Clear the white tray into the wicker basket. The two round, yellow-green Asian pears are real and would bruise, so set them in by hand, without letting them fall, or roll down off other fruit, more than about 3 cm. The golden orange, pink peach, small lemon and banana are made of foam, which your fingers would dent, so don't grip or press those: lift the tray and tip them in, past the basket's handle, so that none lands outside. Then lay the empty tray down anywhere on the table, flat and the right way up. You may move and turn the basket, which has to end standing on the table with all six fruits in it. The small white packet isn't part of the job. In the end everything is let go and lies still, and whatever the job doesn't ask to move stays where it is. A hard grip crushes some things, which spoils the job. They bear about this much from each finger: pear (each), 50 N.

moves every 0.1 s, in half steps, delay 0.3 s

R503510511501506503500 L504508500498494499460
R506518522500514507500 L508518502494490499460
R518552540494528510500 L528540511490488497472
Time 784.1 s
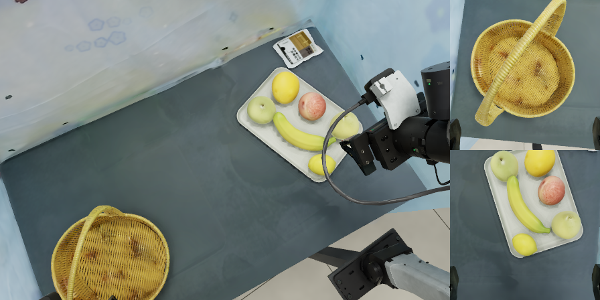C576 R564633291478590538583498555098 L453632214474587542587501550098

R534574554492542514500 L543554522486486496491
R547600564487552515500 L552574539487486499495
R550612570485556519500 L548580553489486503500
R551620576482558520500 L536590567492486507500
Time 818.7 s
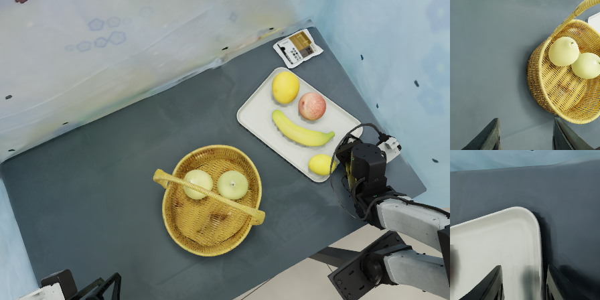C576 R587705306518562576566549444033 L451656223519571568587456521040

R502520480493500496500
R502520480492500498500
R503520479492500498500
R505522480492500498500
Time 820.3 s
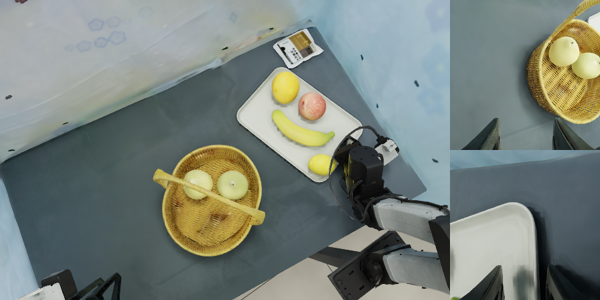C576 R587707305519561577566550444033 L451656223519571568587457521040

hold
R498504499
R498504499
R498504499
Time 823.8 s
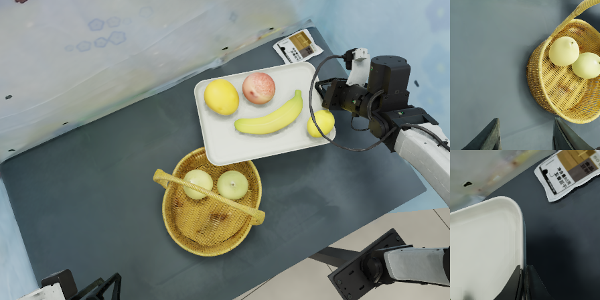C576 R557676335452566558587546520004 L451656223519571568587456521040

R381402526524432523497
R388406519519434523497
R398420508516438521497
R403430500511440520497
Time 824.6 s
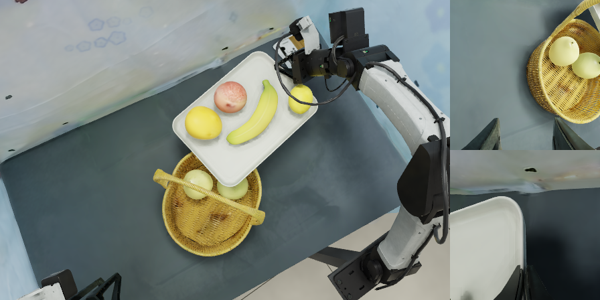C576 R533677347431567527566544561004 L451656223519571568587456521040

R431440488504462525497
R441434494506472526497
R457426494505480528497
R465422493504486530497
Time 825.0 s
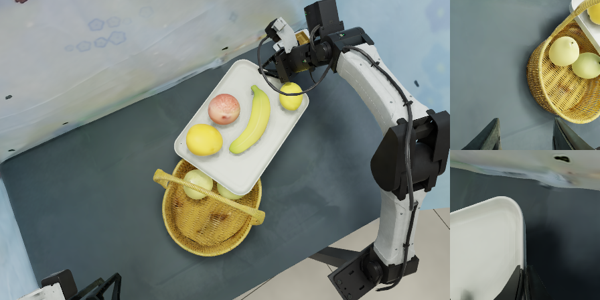C576 R524683348429570510553544572004 L451656223519571568587456521040

R469418494504488530497
R469418494504488530497
R469418494504490530497
R468418495505490528497
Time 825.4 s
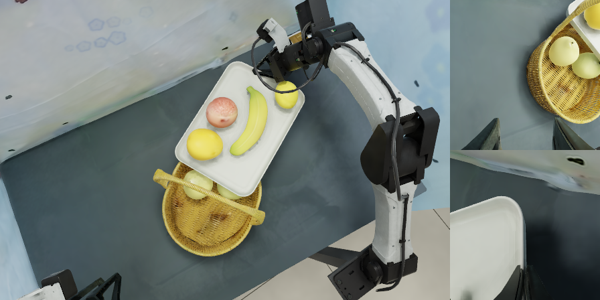C576 R521684348429570507550543575004 L451656223519571568587456521040

R471424495505490528497
R474436492502492524497
R479454488500492521497
R485466489498494515497
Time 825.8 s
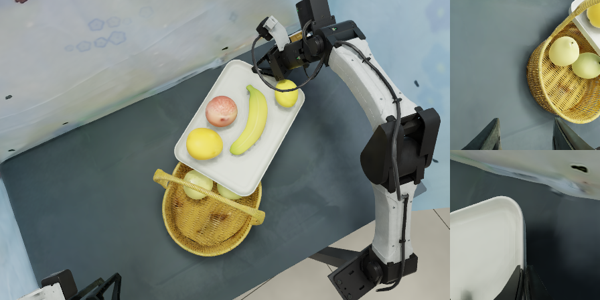C576 R520681348427568507547543577004 L451656223519571568587456521040

R489470491497496512497
R493476496499498509497
R495482497
R498488499
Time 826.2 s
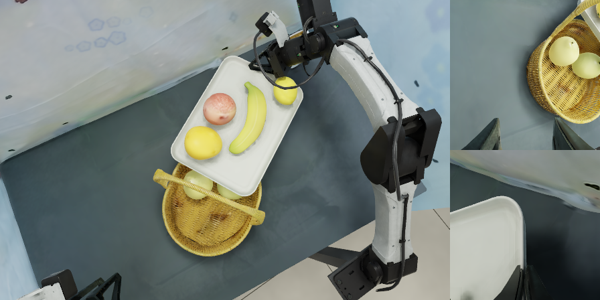C576 R518677348422563504542546578004 L451656223519571568587456521040

R500490500
R503492499
R503492499
R503492499
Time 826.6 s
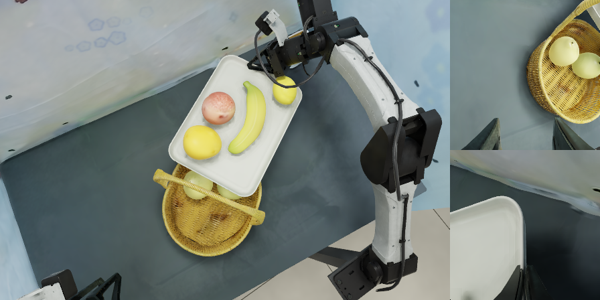C576 R517675347420560503540549578004 L451656223519571568587456521040

R503492499
R503494499
R503494499
R503494499
hold
R501504498
R501508498
R501510498
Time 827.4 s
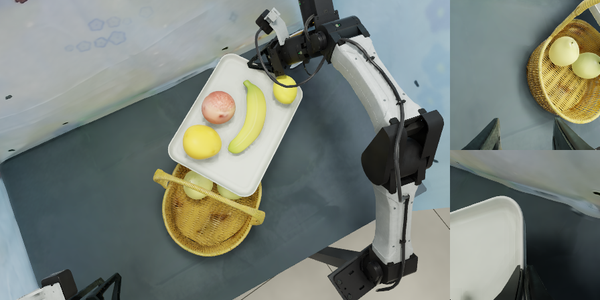C576 R517674347420560504540548578004 L451656223519571568587456521040

R501510498
R505512499501502494497
R508512498502502489497
R511504497508502486497
R512496495514502480497
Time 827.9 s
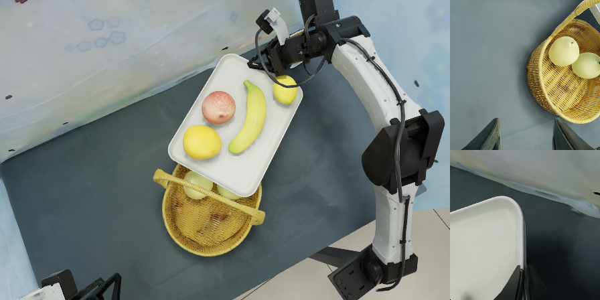C576 R517674347420560503540548578004 L451656223519571568587456521040

R510482490519502479497
R510474487523500476497
R505468487525500477497
R505466491526500478497
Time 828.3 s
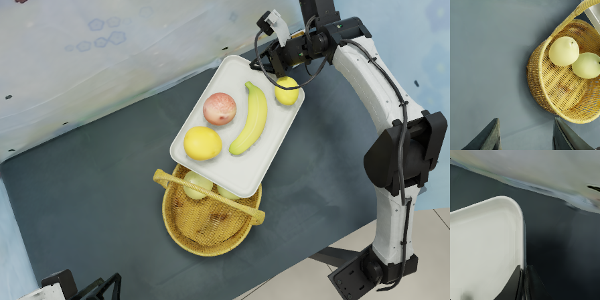C576 R519674347423564506543544578004 L451656223519571568587456521040

R506470494525500480497
R504472498524500482497
R504476500522502482497
R504478500521502484497
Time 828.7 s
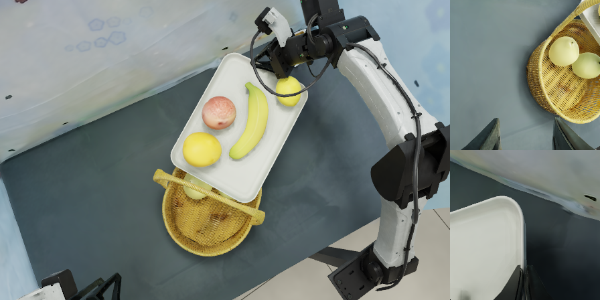C576 R519667344428568513546533582004 L451656223519571568587456521040

R505480499518504485497
R507480500520504486497
R505480499519502488497
R504480500518502489497
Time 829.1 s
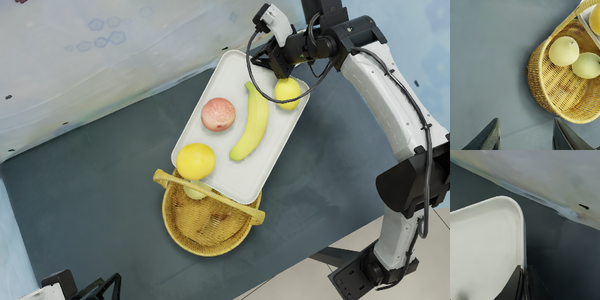C576 R518660342431570519547523585004 L451656223519571568587456521040

R501484505517500491497
R501492505514500492497
R501500510511500493497
R503504511508502493497
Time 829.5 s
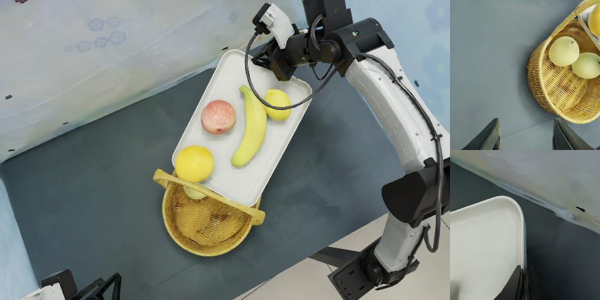C576 R518655339434571523548517586004 L451656223519571568587456521040

R504506514508502493497
R504506514508502493497
R504506514508502493497
R504506514508502493497
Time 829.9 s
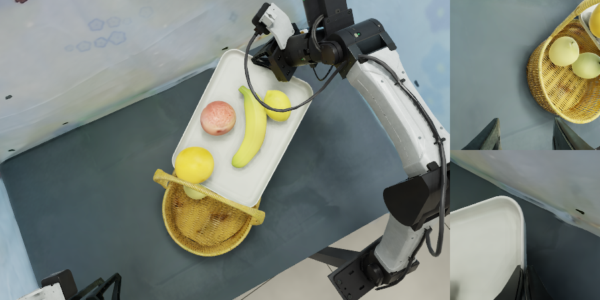C576 R518654339434571524548515587004 L451656223519571568587456521040

R503504511507502495497
R501502510506500497497
R498500508
R498496508
R496496507
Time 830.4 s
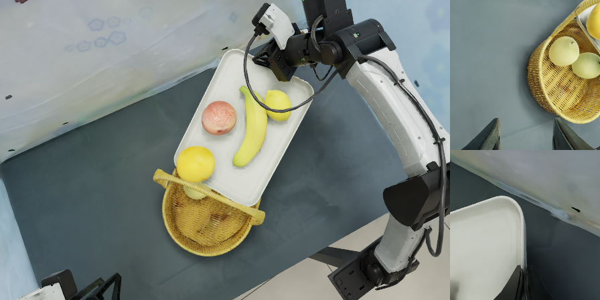C576 R519655339436573526549512586004 L451656223519571568587456521040

R496496507
R496494507
R495496504
R496496502
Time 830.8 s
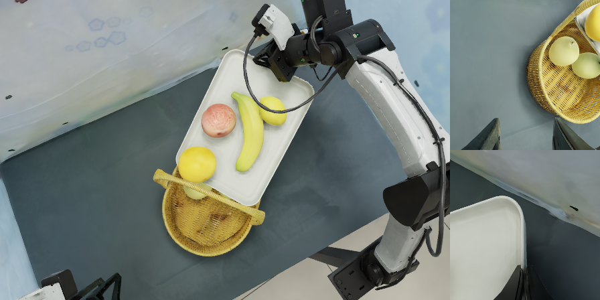C576 R519655339437573526549511587004 L451656223519571568587456521040

R496496502
hold
hold
hold
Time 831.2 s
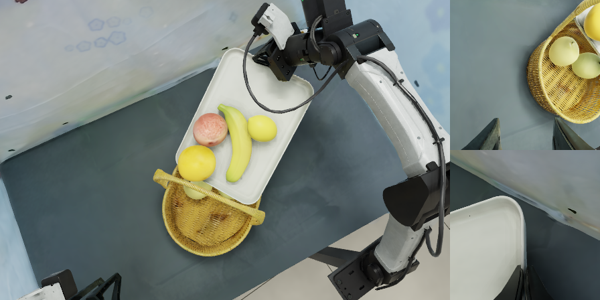C576 R519655340437572527549510587004 L451656223519571568587456521040

hold
hold
hold
hold
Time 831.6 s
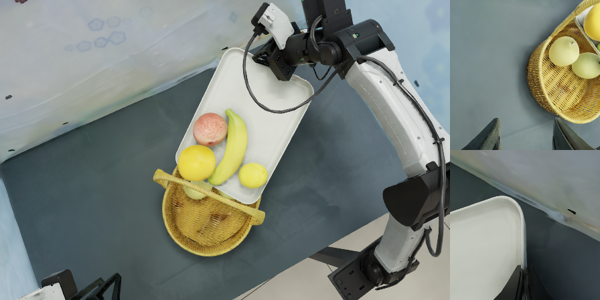C576 R519655340437572527548509587004 L451656223519571568587456521040

hold
hold
hold
hold
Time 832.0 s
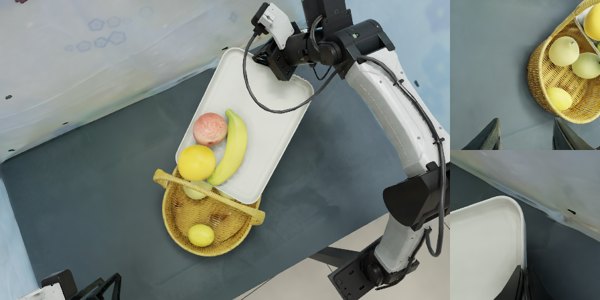C576 R519655340437572528549509587004 L451656223519571568587456521040

R499504497
R501506498
R501506498
R501506498
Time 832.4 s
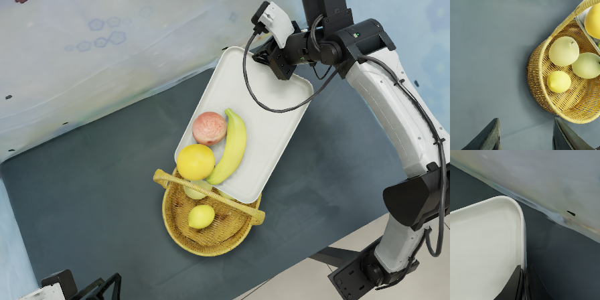C576 R519654340436572528549510587004 L451656223519571568587456521040

R500506500
R501506498
R500506500
R501500498
R500494496503500499497
R502484492508500498497
R504474489514498496497
R507458483523498492497
R508442482531498490497
R505426480539496488497
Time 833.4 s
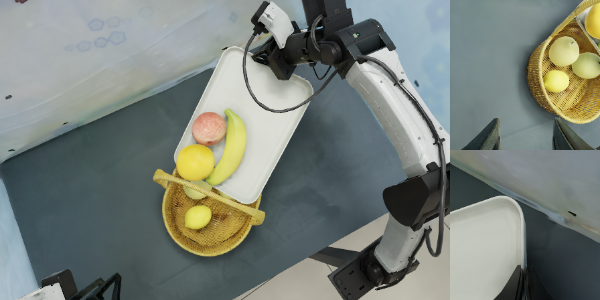C576 R518654340436572528548510587004 L451656223519571568587456521040

R501418482544494488497
R498420480546492485497
R499426478545494482497
R503430479544496479497
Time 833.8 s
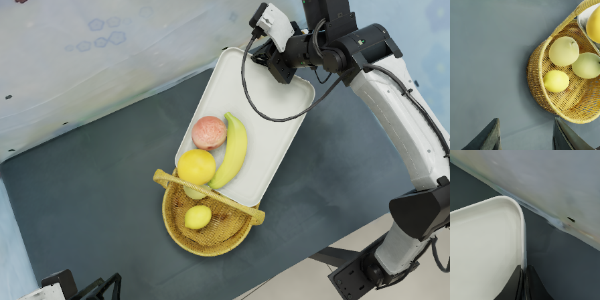C576 R517647336436570532546501589004 L451656223519571568587456521040

R508430477544500479497
R512428475545502478497
R514428471544504475497
R512438470544506472497
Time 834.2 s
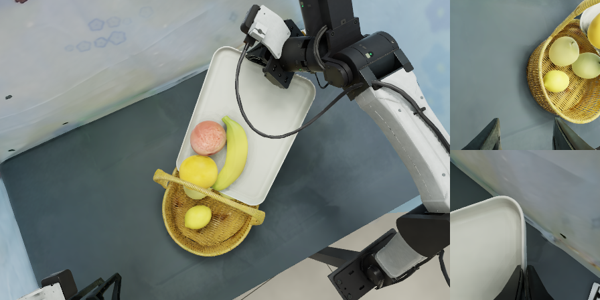C576 R513638331437567539539485591004 L451656223519571568587456521040

R509448473540510470497
R508448474541514468497
R508444477543518469497
R514430476545520473497
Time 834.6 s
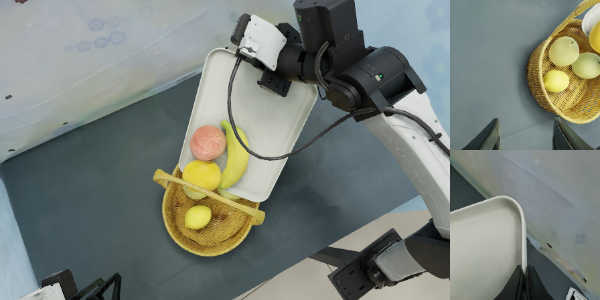C576 R510628324440564548535467588004 L451656223519571568587456521040

R521414475550524481497
R527404474549524487497
R529404473548524493497
R527426481538520494497
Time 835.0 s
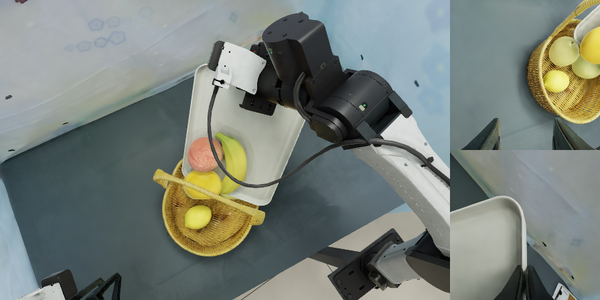C576 R505626316448565555529453584004 L451656223519571568587456521040

R523452492529516494497
R524474514523518492497
R525486526518518492497
R527488529518518492498
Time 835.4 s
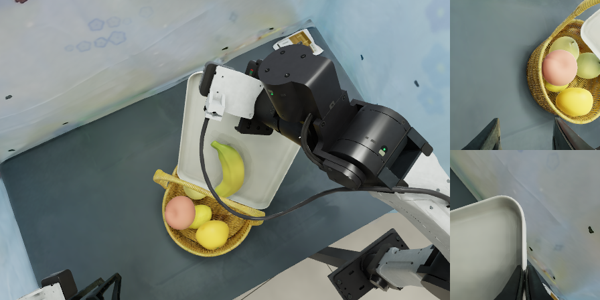C576 R503615306448558563529443577004 L451656223519571568587456521040

R525488528518518492498
R525488528517516494498
R524488527517516494498
R523484525517514494498
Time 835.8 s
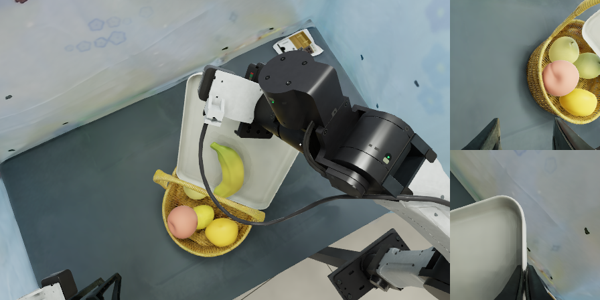C576 R503614305448557564529441575004 L451656223519571568587456521040

R520476521518512497498
R518474517514510499498
R514480512510508499498
R508492507505506499498
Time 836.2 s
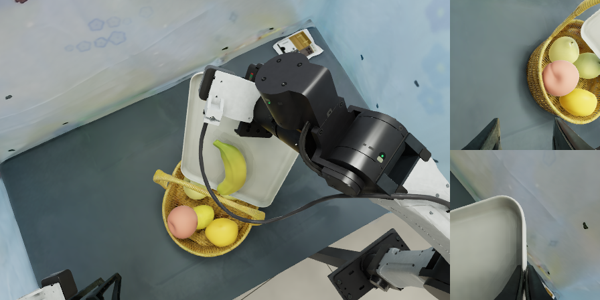C576 R504615307452557567530439573004 L451656223519571568587456521040

R504498505
R499500502
hold
hold
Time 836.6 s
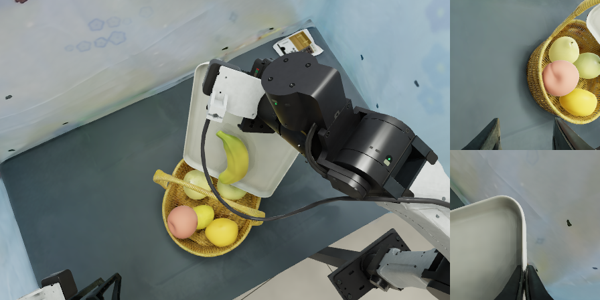C576 R506613308455553572532435568004 L451656223519571568587456521040

R497502498
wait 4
R496500500
R493498500502502501498
R484496500504502500498
R475494499507504500498
R465490501511504502498
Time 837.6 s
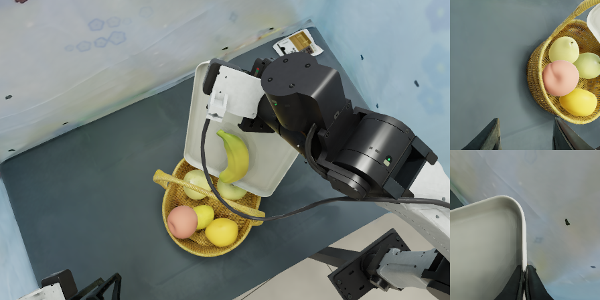C576 R506612308455553572532434568004 L451656223519571568587456521040

R456490505512506503498
R453490505515508502498
R455490502517508503498
R467482493521508503498
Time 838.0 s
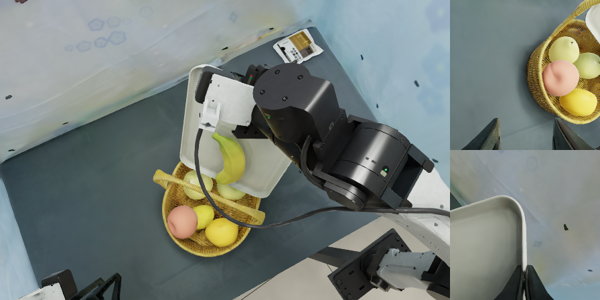C576 R503610306455550574532432566004 L451656223519571568587456521040

R477474484525508505498
R488476472528506504498
R500476461529506503498
R511470453529504503498
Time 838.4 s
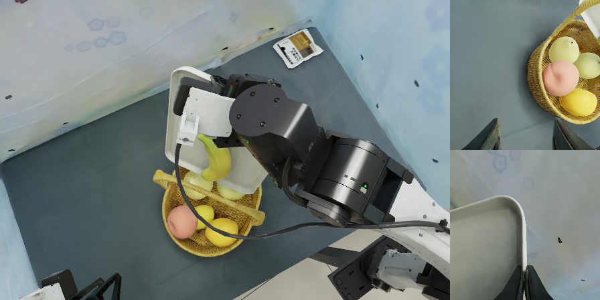C576 R497607302454543578534427560004 L451656223519571568587456521040

R515460453527504506498
R515470465519502506498
R513488477512502503498
R511500493508504498498
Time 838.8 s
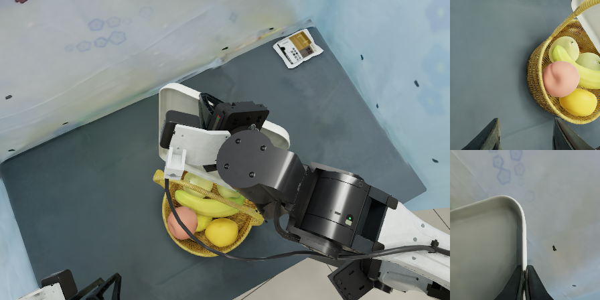C576 R493607294453534581532421552004 L451656223519571568587456521040

R508508502505504496498
R509508505505504496498
R509508505504504498498
R509508505504504498498
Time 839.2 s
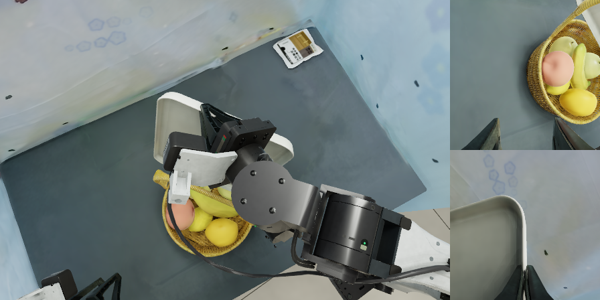C576 R494603289450528582534419548004 L451656223519571568587456521040

R509506505
R508502502
R508498502
R506496501
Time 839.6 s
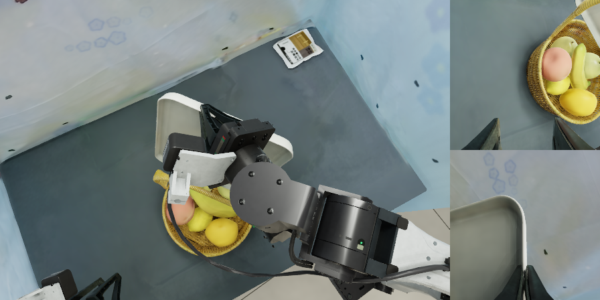C576 R494604290451528583533418547004 L451656223519571568587456521040

R502498501
hold
R497504501
R499506502
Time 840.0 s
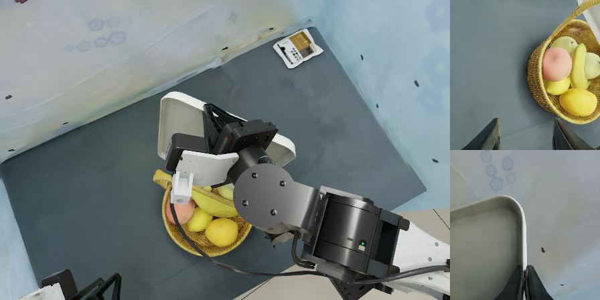C576 R495604290452527584534418546004 L451656223519571568587456521040

R499506502
R497506501
hold
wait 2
R500506507490496497498
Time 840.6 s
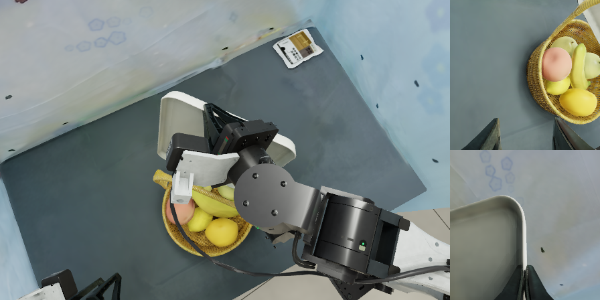C576 R495604290452527584534418546004 L451656223519571568587456521040

R505512512482492495498
R525502544468498500498
R547494578455506506498
R577512607446522510498
R593546611438532511498
R597582600433536508498
R594598593432538510498
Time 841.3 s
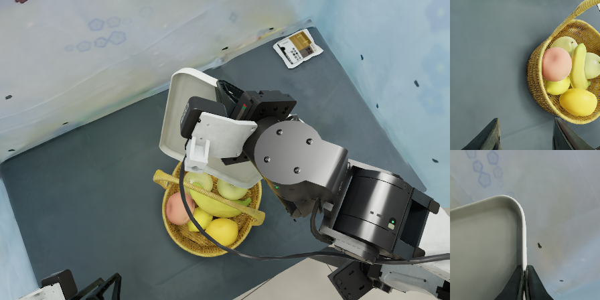C576 R502597299454531583540424551004 L451656223519571568587456521040

R596598585437540517498
R599590580442542524498
R603586566451546534498
R602582559458548541498
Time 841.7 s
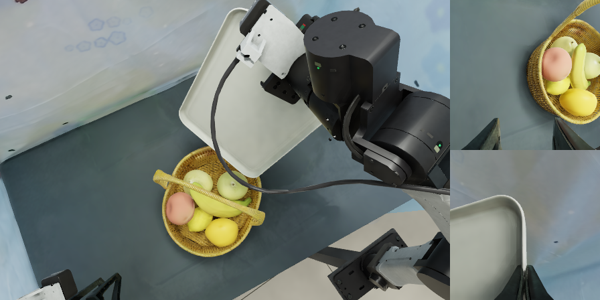C576 R521600319471546584560440554004 L451656223519571568587456521040

R597590540463550544498
R597592528469552547498
R593574507482554552498
R589550493495556557498
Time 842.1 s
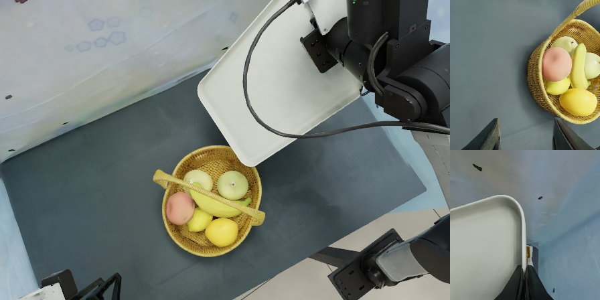C576 R540610333486559580580459544004 L451656223519571568587456521040

R582544482503558559498
R574546480506558559498
R565562480507560560498
R560576479508560558498
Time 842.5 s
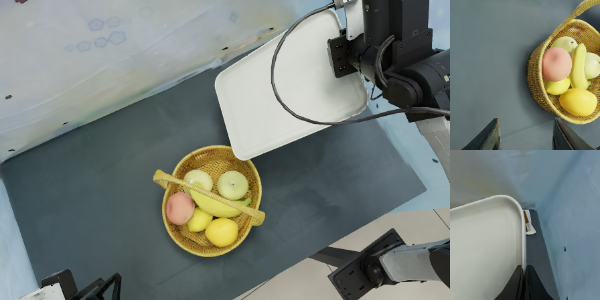C576 R556627335499568573594475525004 L451656223519571568587456521040

R557588477512562560498
R555590476517564558498
R547600474525562561498
R542608476532562560498
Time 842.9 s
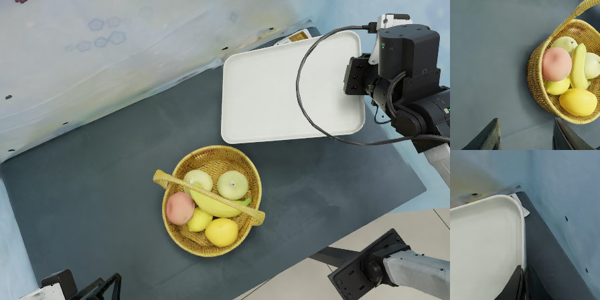C576 R568640329504569572600497497004 L451656223519571568587456521040

R531626474534556557498
R523634476535550552498
R512616486532538544498
R501592498530528536498
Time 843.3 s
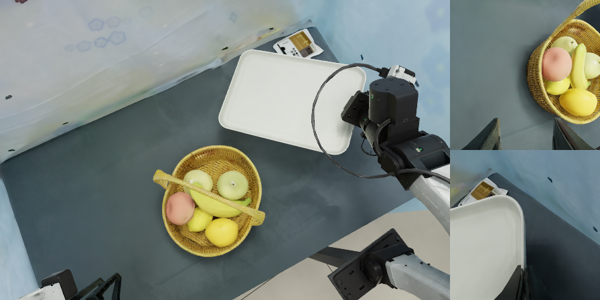C576 R578666318512568572592521466004 L451656223519571568587456521040

R493578512525520528498
R489586512519514523498
R488574505508508514498
R491556499504506509498
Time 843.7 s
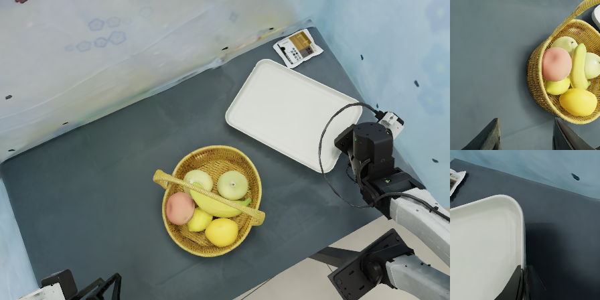C576 R582691310516566574580535452003 L451656223519571568587456521040

R492530507505504507498
R492524509505504507498
R495528501499504506498
R497532494495504504498
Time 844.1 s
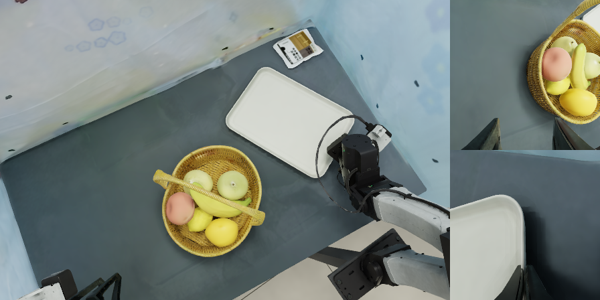C576 R582704309516566574578537450003 L451656223519571568587456521040

R498526492495504504498
R498524492495504504498
R498520492495504504498
R497520494495504504498
